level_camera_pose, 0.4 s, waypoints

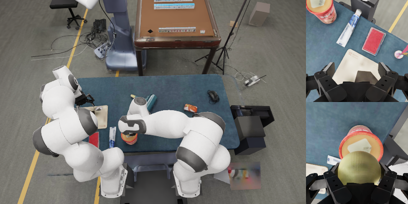R -185 1064 404, -31 94 -14, 38 -1 -92, 70. L -473 991 527, 21 93 -31, -83 0 -56, 85. Camera 1238, -2 86 50, 100 2 0
R454766351469594486538499408070 L382748382521593469417500444085

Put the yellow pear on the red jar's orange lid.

R453772350469594486541499409031
